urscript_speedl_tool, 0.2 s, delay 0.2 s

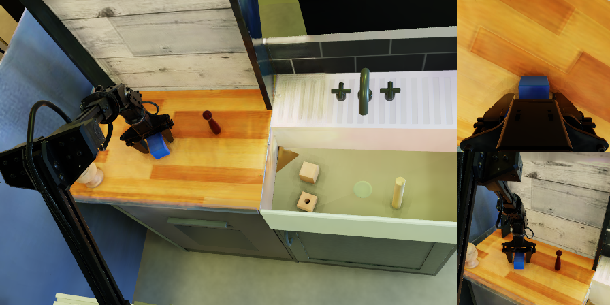R -342 719 399, 0 100 -1, 94 0 34, 46. Camera 828, -24 87 43, 97 26 0

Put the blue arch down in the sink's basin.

speedl(in_tool([0.009, 0.001, 0.000, 0.02, 0.01, 0.00]), a=5)
rq_move(255)
